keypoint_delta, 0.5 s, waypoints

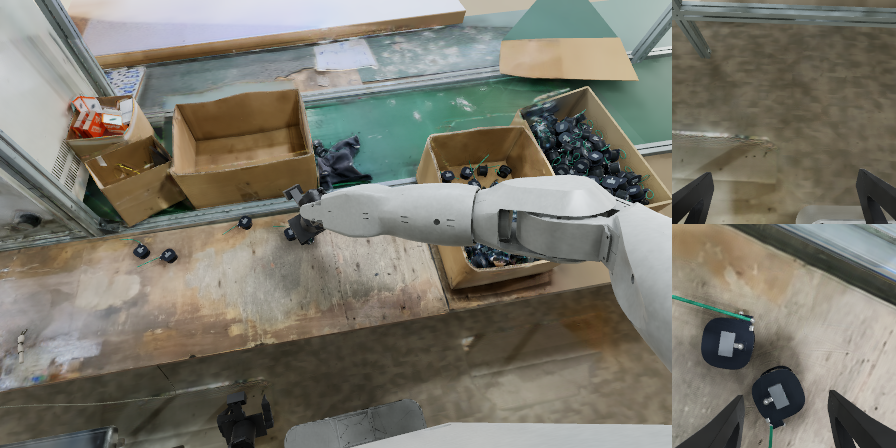R -83 785 449, -19 94 28, 82 0 57, 51. L -255 1052 42, -15 72 68, 98 0 21, 89. Base. Head -12 58. Camera 837, -1 86 51, 100 1 0

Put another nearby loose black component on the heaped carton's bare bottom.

R500531500504501502498501496 L500500500
